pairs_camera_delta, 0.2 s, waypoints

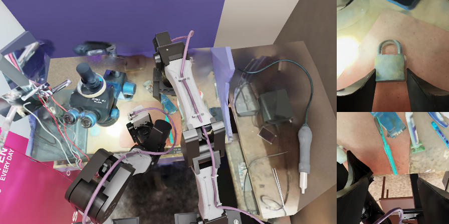R 9 -48 826, 2 27 96, 100 3 -3, 72. L -124 51 923, -48 -56 68, 86 -45 23, 43. Camera 884, -1 -41 -91

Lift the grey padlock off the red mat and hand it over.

R: position x=+0 y=+0 z=+0 rotation rx=-0.1 ry=+0.0 rz=-0.1 grip=+1 | L: position x=+40 y=-17 z=-51 rotation rx=+4.4 ry=+3.5 rz=+6.3 grip=-43
